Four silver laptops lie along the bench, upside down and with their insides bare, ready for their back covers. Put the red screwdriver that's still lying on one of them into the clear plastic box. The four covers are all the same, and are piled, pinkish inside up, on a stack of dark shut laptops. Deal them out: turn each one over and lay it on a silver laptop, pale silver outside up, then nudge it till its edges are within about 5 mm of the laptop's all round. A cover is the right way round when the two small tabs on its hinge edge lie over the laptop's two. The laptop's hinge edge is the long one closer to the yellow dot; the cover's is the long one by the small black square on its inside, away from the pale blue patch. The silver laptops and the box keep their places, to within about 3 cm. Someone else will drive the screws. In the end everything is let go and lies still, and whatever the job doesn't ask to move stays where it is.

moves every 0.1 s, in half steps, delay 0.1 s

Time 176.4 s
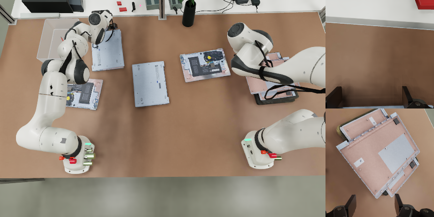C572 R622740384556583501574451453063e641630291 L395806506496587549599498513088e380711364

L507498476
L506500478
L507500481
L507500481
L507500481
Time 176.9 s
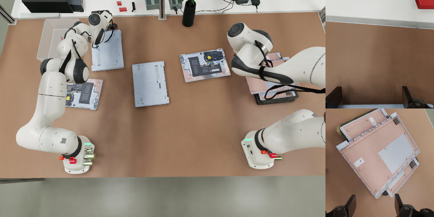C572 R622740384556583501574451453063e641630291 L395806506496587549599498513088e381709364

L507500481
L507500481
L509502482
L508502484
L508502484
L508502484
L508502484
L508502484
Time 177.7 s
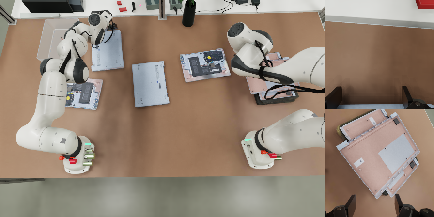C572 R622740384556583501574451453063e641630291 L395806505495587549599498513088e381708364

L509502482
L506504483
L502508485
L498510487
L497512489
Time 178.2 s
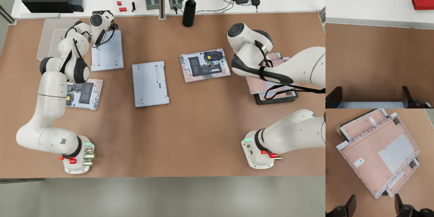C572 R622740384556583501574451453063e641630291 L396804505494586550599500513088e382706363

L496514491
L496514491
L496514491
L496514491
L496514491
L496514491
L496514491
L496514491
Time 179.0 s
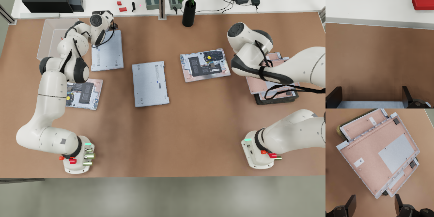C572 R622740384556583501574451453063e641630291 L396804504494586550599499513088e382705363

L496514491
L496512491
L496504500
L495496509
L493472515
L494448522
L489434519495490497500
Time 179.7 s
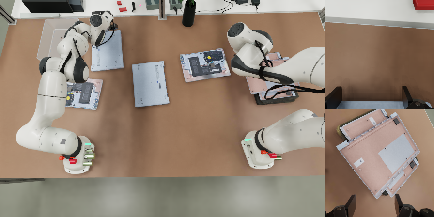C572 R622740384556583501574451453063e641630291 L396803504493587550599500514088e382704363

L488428516492480493500
L477438500489466487500
L467452489488456481500
L453464474486450480500
L439472461486448480500
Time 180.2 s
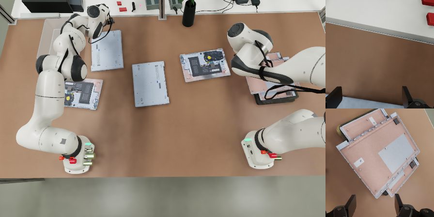C572 R622740384556583501574451453063e641630291 L390794504489589543594496533088e382698362

L432478450486446480500
L427480442486446480500
L452482455490462485500
L453484453489462487500
L453486451489458487500
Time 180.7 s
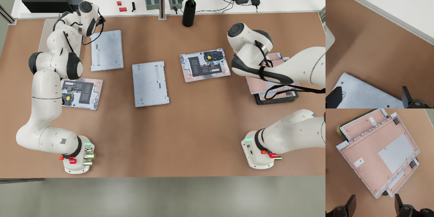C572 R622740384556583501574451453063e641630291 L377792497484593534582492557088e380691361

L446492447488450486500
L441492446489448487500
L446496449489446487500
L453500453491446488500
L464506460493446489500
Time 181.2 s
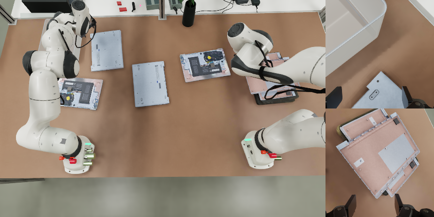C572 R622740384556583501574451453063e641630291 L362793485480596521556494582088e378685359

L472510465492446490500
L481514473493446491500
L491518480494446494500
L498522492495446497500
L503528502497446498500
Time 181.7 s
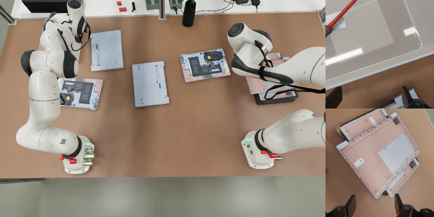C572 R622740384556583501574451453063e641630291 L354795477477597509527497596088e378685359

L510534515497446501500
L513538522497448501500
L520552528499458502500
L525560532500468500500
L529554534503482499500
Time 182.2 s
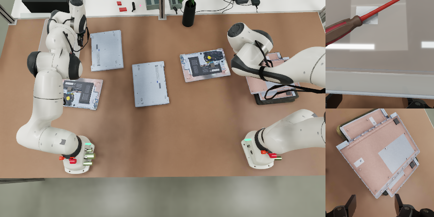C572 R622740384556583501574451453063e641630291 L351800472473596497493501600088e379693361

L539544535502492497500
L547532535
L547518535
L548512533
L547508531503502495500
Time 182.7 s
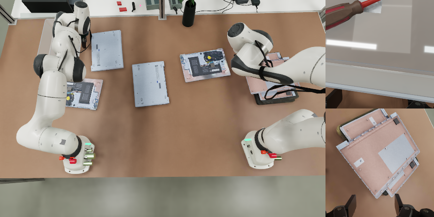C572 R622740384556583501574451453063e641630291 L353806474472596495486501599088e379701363

L549508527503502495500
L546508525503502495500
L546508525501502494500
L545508522501502494500
L542508523501502494500
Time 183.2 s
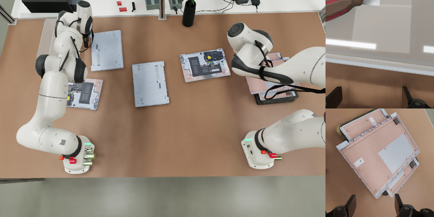C572 R622740384556583501574451453063e641630291 L356806475472596495486501599088e381703363

L538510523501502494500
L533510522501504494500
L532510521501504494500
L530510520501504494500
L528510519501504494500
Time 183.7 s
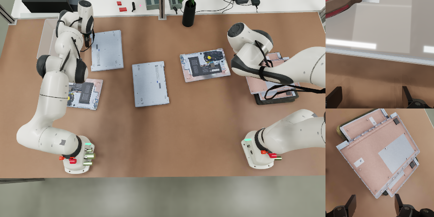C572 R622740384556583501574451453063e641630291 L358806475472596495486501599088e381704363

L528510519501502494500
L528510519501502494500
L528510519501502494500
L528510519501504494500
L528510519501504494500
L525504524503504495500
L526498527506504494500
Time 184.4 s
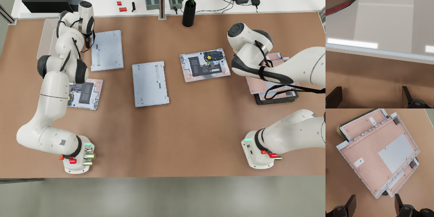C572 R622740384556583501574451453063e641630291 L358807474472596494485502599088e381705363

L523492528506504494500
L523490528506504494500
L523490528506504494500
L514482527506504494500
L505474526506504494500
L499450525506504494500
L497428524506506494500
L515392518501510487500
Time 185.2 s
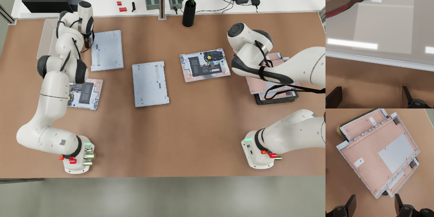C572 R622740384556583501574451453063e641630291 L356806475472596494484502599088e380704363

L532366510498516480500
L560348497493522473500
L582342488491526464500
L603348480490528462500
L613354475491530460500
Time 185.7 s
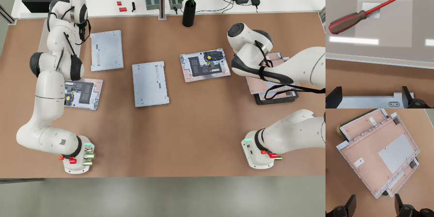C572 R622740384556583501574451453063e641630291 L361783475481598492492506599088e379693361

L619364473491530460500
L622368471493530461500
L622370471495530462500
L623370474495528462500
L615374476497528463500
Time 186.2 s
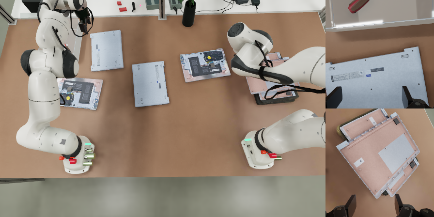C572 R622740384556583501574451453063e641630291 L378763469497599488505512599088e379682357

L605376481500526465500
L585392490502524469500
L569408497503522472500
L549434504503516479500
L533456511505514484500
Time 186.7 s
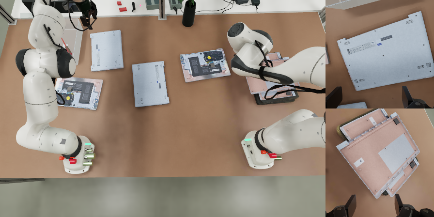C572 R622740384556583501574451453063e641630291 L393745463511598484517514598088e379676354

L524470514505510487500
L520476517506510490500
L519476516506510490500
L519476516506510490500
L519476516506510490500
L519476516506510490500
L504492516506506494500
L488508516507504497500
L469530516508502502500
L452546518510500506500
